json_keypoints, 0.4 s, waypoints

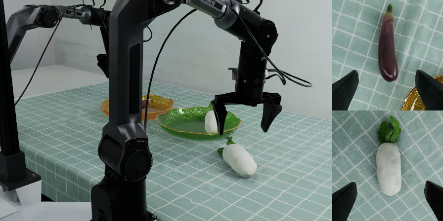R 323 -325 106, 10 16 -98, 81 -59 -1, 98. L 518 344 99, 30 9 -95, 34 -94 1, 83. Camera -415 -796 403, 69 66 -29, 69 -72 0
{"right": {"points": [310.2, -344.0, 223.8, 275.0, -290.4, 106.4, 370.5, -360.3, 105.4]}, "left": {"points": [482.5, 332.7, 212.7, 535.8, 295.7, 99.4, 500.6, 392.4, 98.0]}}

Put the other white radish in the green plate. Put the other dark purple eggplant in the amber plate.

{"right": {"points": [300.2, -352.6, 222.2, 262.3, -297.6, 106.0, 360.6, -365.7, 103.3]}, "left": {"points": [488.8, 338.6, 212.5, 542.2, 301.7, 99.0, 505.4, 398.5, 97.5]}}
